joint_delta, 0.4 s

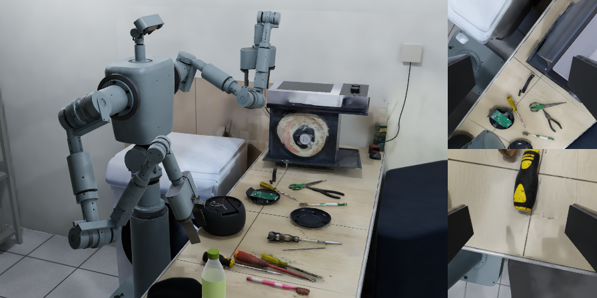R joints 118 -65 -78 -119 39 131 1, 393 -399 113, 30 13 -95, 18 -98 -8, 88. L joints -158 -108 80 -113 107 157 -35, 328 444 385, -6 12 -99, 79 62 2, 88. Camera 940 -1679 892, -32 88 -34, 94 34 0

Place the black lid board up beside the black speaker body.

R381498593532723358230499 L502427641612281444453500
